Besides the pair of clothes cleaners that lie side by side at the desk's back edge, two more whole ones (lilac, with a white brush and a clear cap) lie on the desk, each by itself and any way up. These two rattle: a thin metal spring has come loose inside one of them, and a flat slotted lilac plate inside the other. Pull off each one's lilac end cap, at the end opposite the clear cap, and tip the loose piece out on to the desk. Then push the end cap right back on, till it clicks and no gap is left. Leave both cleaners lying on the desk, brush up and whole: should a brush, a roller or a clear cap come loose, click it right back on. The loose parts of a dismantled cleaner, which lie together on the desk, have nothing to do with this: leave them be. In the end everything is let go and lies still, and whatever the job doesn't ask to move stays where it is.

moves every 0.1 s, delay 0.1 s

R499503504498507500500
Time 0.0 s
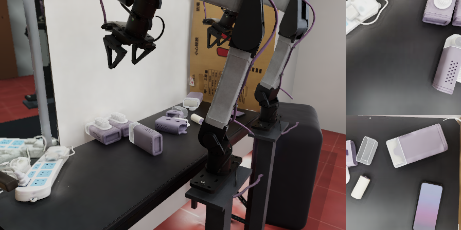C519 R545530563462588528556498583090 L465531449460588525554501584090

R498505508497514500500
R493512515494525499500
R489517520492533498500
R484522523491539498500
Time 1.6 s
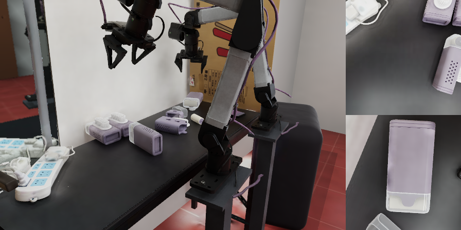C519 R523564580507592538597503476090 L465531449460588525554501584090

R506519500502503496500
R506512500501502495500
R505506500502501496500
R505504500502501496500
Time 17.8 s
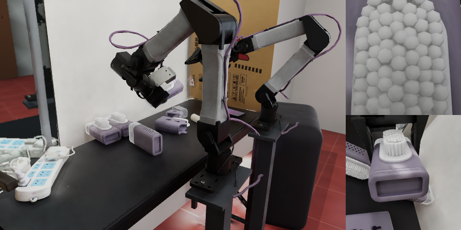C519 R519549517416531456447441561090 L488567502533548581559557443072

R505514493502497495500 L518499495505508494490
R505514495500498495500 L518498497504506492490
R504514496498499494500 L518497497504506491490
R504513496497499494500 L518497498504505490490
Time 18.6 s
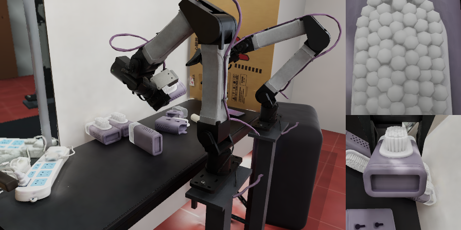C519 R520551516418534454444441558090 L492567500539544581558557441072

R501506499 L505497500502502497490
R501506499 L503498500
R501505499
R501503499
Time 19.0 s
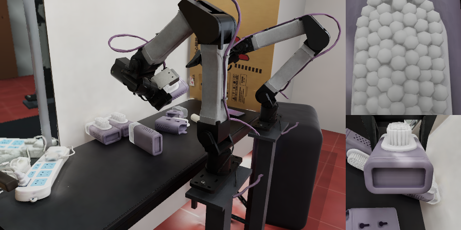C519 R521552516418535454443442558090 L493566500541541581559556441072

hold
hold
hold
hold
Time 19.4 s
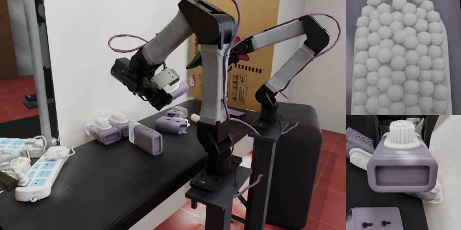C519 R521553516418535454442443558090 L493566500541541581559556441072

hold
R499498501
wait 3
R492503499500501500500
R485507498500503499500
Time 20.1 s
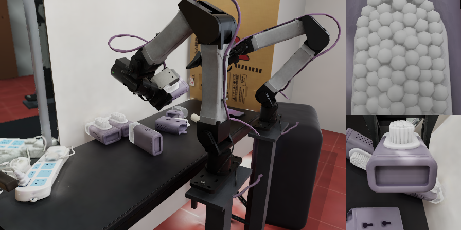C519 R520552516418535454443443559090 L493566500541541581559556441072

R477511491499502498500
R473513487498502498500
R475510488
R480507491500502500500
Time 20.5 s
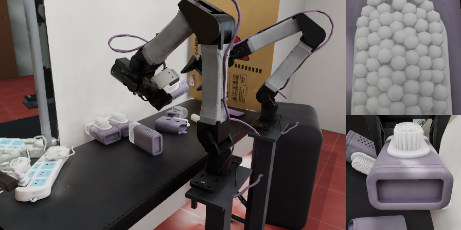C519 R514557510421537452439446558090 L493566500541541581558556441072

R483504495
R485504496
R487499497
R489495498500501502500
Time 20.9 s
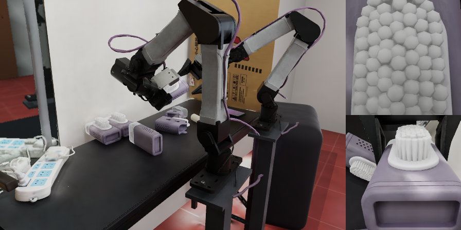C519 R510559507420537452440446559090 L493566500541541581558556442072

R492494500
R494494501
R495494501
R495494501
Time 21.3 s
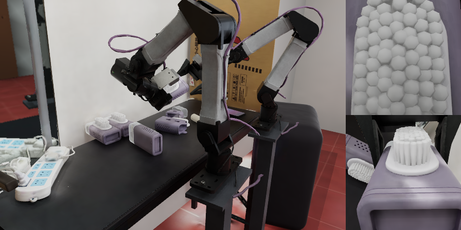C519 R509559507420537452440446559090 L493566500541542581558556441072

R495494501
R495494501
R496494501
R497495501
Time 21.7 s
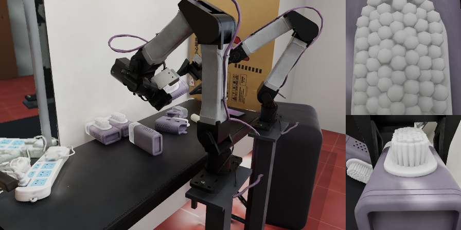C519 R509558507420536453440446559090 L493566500541542581558556441072

R498497501
hold
hold
hold
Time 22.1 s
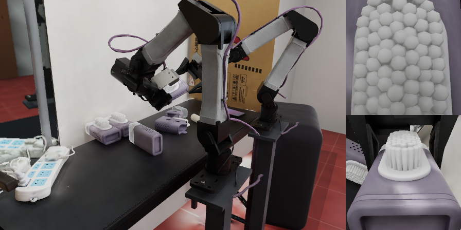C519 R508558507420536453441445559090 L493566500541542581558556441072

hold
R500500500501500500462
R500500500501500500462
R500500500500500500479
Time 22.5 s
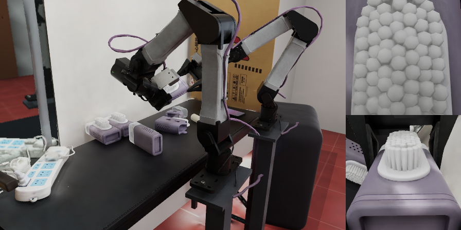C519 R508557507419536453441445559069 L493566500541542581558556441072

R500500500500500500484
R500500500500500500484
R500500500500500500484
R503500500501501499490
R505501500501501497490
R508498501502501497490
R512496502502501497490
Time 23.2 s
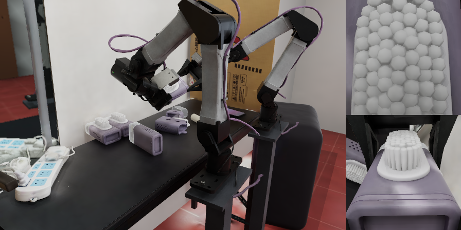C519 R509557507420537454441445559069 L493566501542541581558556441072

R515494503
R517493504 L498501499
R519494505 L495502498
R520494507 L493504498498497502490
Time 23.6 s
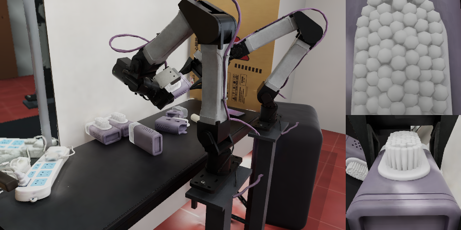C519 R512555509419539455441445559069 L495565501544539581558557441072

R522496507499497499490 L491505497497496502490
R523497502498494499490 L496503499
R527497501497492499490 L502500501
R529496502497492499490 L504498502
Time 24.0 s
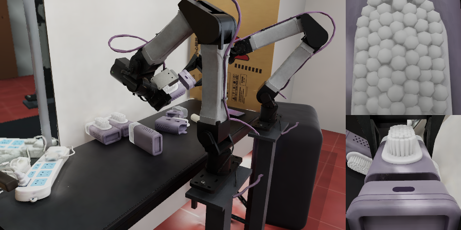C519 R517554512419539455441445559069 L492567500540543581559556442072

R528493502497493500490 L504498502
R524495498497492500490 L503498501
R519497497497494500490 L502497501
R515498499497495500490 L502497501
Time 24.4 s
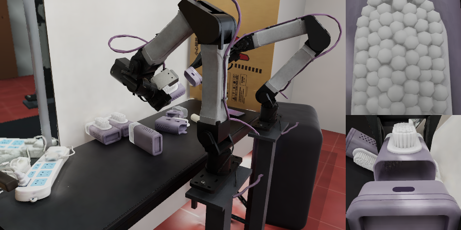C519 R523552515420538453440445558069 L492567500540543581559556442072

R512497500497497501490 L502497501
R510495501498498501490 L502497501
R510495501498498501490 L502498501
R509494502498499501490 L502498501
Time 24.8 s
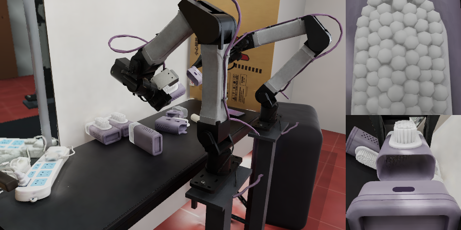C519 R524551518419538454441444558069 L492567500540543581559556442072

R509495502 L501498500
R508497498498498501490 L501498500
R507498496498497501490 L501498500
R506499494497497501490
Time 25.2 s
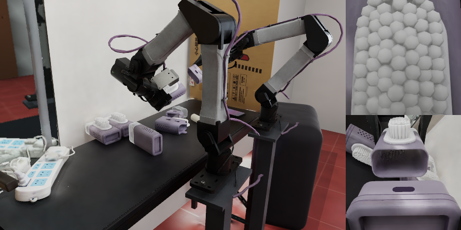C519 R525550519419537455442443558069 L492567500540542581559556442072

R505499495497497501490
R505499495497498500490
R505499495497498500490
R505500496
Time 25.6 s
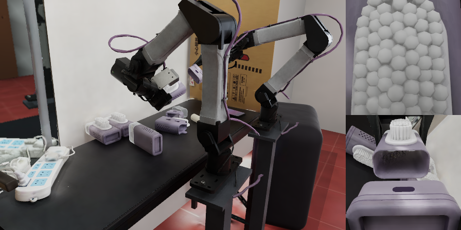C519 R525549518419536454441444558069 L492566500540542581559556442072

R503500497
R502502498
R501502499
R501502499
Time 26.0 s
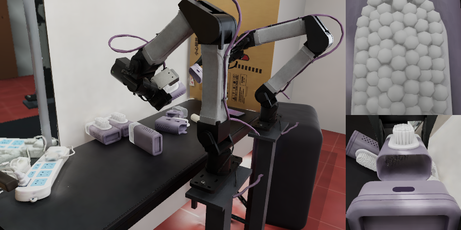C519 R526549518420535452441445559069 L492566500540542581559556442072

hold
hold
hold
hold
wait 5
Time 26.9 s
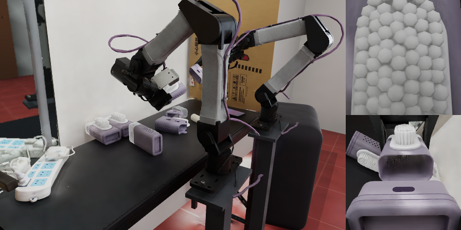C519 R526549517420535452441445559069 L492566500540542581559556442072

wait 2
R500500505501502500490 L503507493492497497490
R500500510501504500490 L507513487485494495490
R501500521501509500490 L515522475473489491490
R502500529500512500490 L521530465463485488490
R504500535500515500490 L525534459457483486490
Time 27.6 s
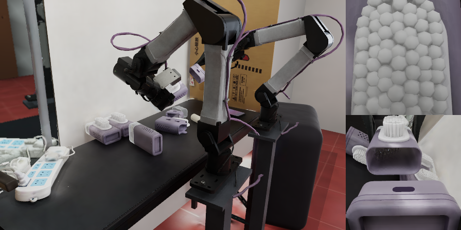C519 R527549522416535458445445563069 L496568496538551577565544438072

R505501536500515500490 L525536456455482486490
R505501530500512500490 L523544457456481487490
R504500524501510500490 L521550458458482489490
R502500514501505500490 L518556461460483492490
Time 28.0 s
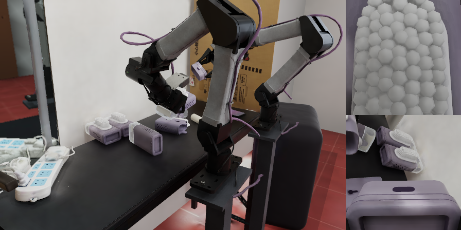C519 R529550533411535471455445570069 L505578485536572559577512438072

R501500507 L514557465462484495490
R500500504 L509544472464487501490
R500500503 L503532478465489506490
R500500503 L497516485468492512490
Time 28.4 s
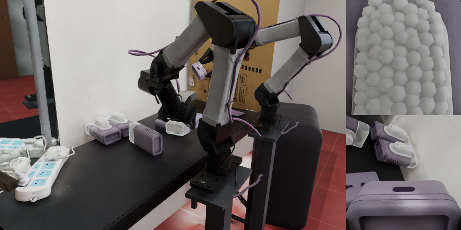C519 R529550534411535473456444571069 L512590478535586537583490445072

R500500503 L494506488469494515490
L491499491470495517490
L490498491470495517490
R499498501 L491499489469495518490
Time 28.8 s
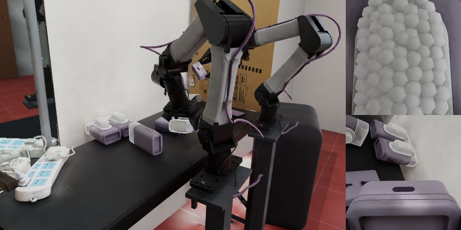C519 R529550534411536473456445571069 L513589479521597514585489448072

R499498500 L491498487469495518490
R499497500 L491496489471496518490
R499497500 L490495490473497518490
R499497500 L491497493478498515490
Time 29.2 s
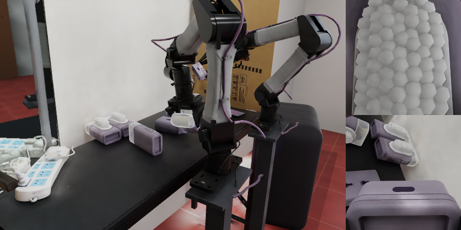C519 R529550534411536473456445571069 L514588481509599494586489450072

R499497500 L492499494483499512490
R499497500 L491500492487499509490
R500498501 L490500491490499507490
L490500491491499506490
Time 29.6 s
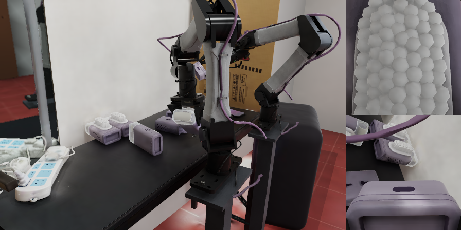C519 R529550535411536473457444571069 L514587481505599488587490451072

L490501492492500506490
L491501493493500506490
L491501493493500506490
L492501494494500505490
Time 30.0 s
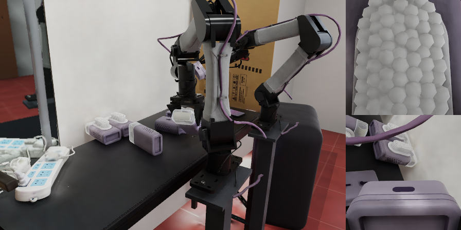C519 R529549535410536473457444571069 L513588480502599484587490452072

L494500495496500503490
L497500497498500502490
L499500498
hold
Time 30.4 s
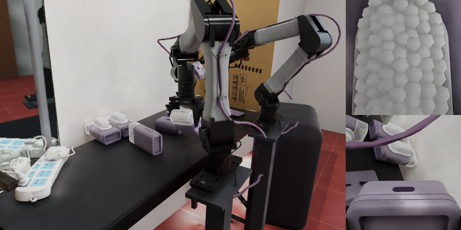C519 R529550535410536473457444571069 L512588479500598481588491453072

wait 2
L500495496499501499490
L500491492498501499490
L497481490500502498490
L495473491503503497490
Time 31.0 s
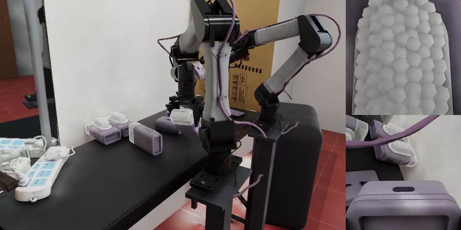C519 R529550535411536473457444571069 L512586477501598479587489453072

L493470499513506495490
L493471507522508492490
L496478515532511487490
L499486521539513484490
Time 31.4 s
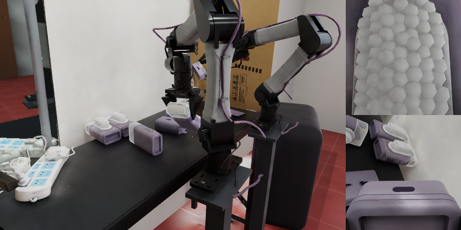C519 R529550535411536473457444571069 L508578477506600497585493448072

L500493524543515483490
L501492528547516483490
R500501500499501499490 L499489532549516485490
R500503500499501498490 L497486533551516486490
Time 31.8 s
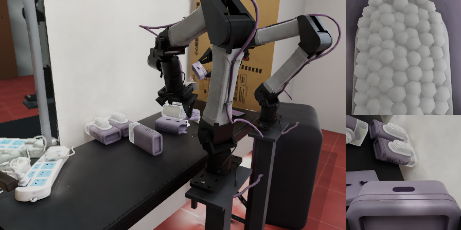C519 R529550535411536473457444571069 L506578479522594526582497443072

R497505494500500494490 L491482537552518492490
R495507489501499490490 L486479539552519498490
R491508479504496485490 L479476544552520505490
R489510472505494481490 L474475547551521509490
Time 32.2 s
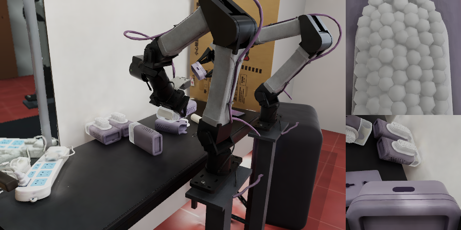C519 R527549530415543470449446566069 L500576487534572560574518436072

R489510468507493480490 L472474546548520512490
R489509468509494481490 L471472544546518513490
R487509473508496485490 L476468537539514511490
R484508478507498489490 L482467529533511509490
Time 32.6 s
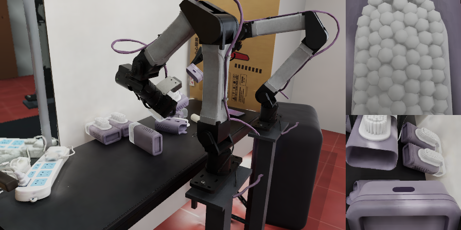C519 R522549517427557463433449554069 L492575497539554575564543436072

R482511485504501493490 L494469518523508506490
R481511489502503496490 L502472510516505503490
R484509493501503499490 L505476506513504502490
R487507495501502500490 L505476505512503502490
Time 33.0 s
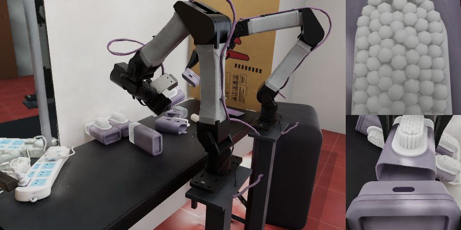C519 R518552512431562462429452551069 L492572499540549578561549438072

R491506499 L504477505511503502490
R494506500 L504479504511503502490
R496505501 L504481504510503501490
R496504501 L504482504510503501490
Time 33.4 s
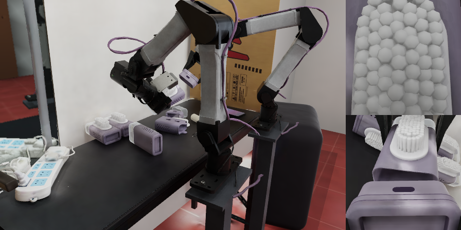C519 R517552512431562462429452551069 L492571499539549578560551438072

R497505500 L504482504510503501490
R497505500 L504482504510503501490
R498505500 L504484504509503501490
R499505500 L503489503507502500490
